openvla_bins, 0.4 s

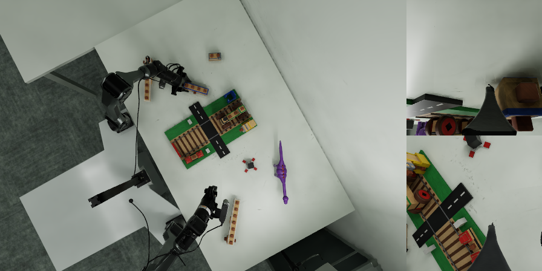R 46 252 1127, 32 -34 88, -13 91 40, 47. L -83 -255 1325, 62 20 76, 28 -96 3, 47. Camera 1331, 0 -4 -100

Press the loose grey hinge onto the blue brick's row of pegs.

128 128 128 128 128 128 123 112 123 105 130 130 132 122
